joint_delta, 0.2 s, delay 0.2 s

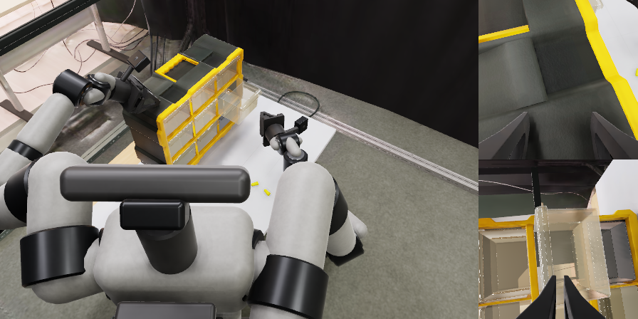R joints -9 26 -20 -86 116 3 -1, 622 -149 189, 93 31 -17, -17 -5 -98, 5. L joints -21 49 -10 -119 30 53 -39, 545 166 326, 48 -57 -66, -77 -64 0, 45. Camera -200 -82 1004, 62 1 -78, 2 -100 0

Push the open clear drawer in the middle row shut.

R460412474579460465495501 L508506491503493499501501
